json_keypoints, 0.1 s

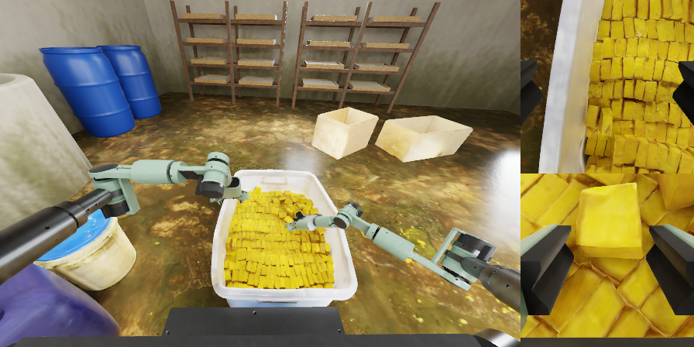R 693 -191 241, 55 39 -74, 59 -81 1, 45. L 624 105 473, 42 2 -91, 8 -100 1, 74. Base. Camera 102 -2 1027, 79 -2 -61, -1 -100 2
{"right": {"points": [627.2, -237.2, 330.2, 673.5, -164.4, 240.6, 711.9, -216.9, 241.5]}, "left": {"points": [573.1, 102.3, 581.8, 627.5, 58.3, 473.7, 620.4, 151.7, 472.7]}, "base": [0.0, 0.0, 0.000]}

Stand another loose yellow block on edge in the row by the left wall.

{"right": {"points": [627.2, -236.4, 330.5, 676.0, -167.2, 241.0, 709.4, -212.8, 241.7]}, "left": {"points": [573.1, 102.2, 582.1, 627.7, 57.3, 474.0, 620.4, 152.4, 472.9]}}
